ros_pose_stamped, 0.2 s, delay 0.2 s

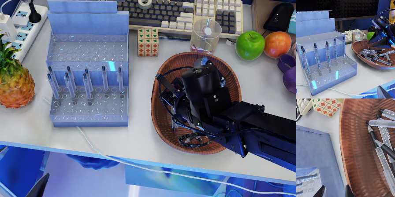R 407 -89 112, 70 31 -64, -32 -67 -67, 21. L 216 185 185, 83 -55 -2, -55 -83 -1, 88. Camera -3 -1 724, 55 -5 -83, -4 -100 4
right_pose: {position: {x: 0.4072, y: -0.0886, z: 0.1120}, orientation: {x: -0.858, y: 0.291, z: -0.313, w: 0.285}}
right_gripper: {position: 0.0207}
left_pose: {position: {x: 0.2158, y: 0.1853, z: 0.1854}, orientation: {x: 0.682, y: -0.208, z: 0.671, w: 0.201}}
left_gripper: {position: 0.0878}

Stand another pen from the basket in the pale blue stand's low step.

right_pose: {position: {x: 0.4055, y: -0.1258, z: 0.1069}, orientation: {x: -0.837, y: 0.426, z: -0.213, w: 0.268}}
right_gripper: {position: 0.0214}
left_pose: {position: {x: 0.2158, y: 0.1853, z: 0.1856}, orientation: {x: 0.682, y: -0.209, z: 0.672, w: 0.201}}
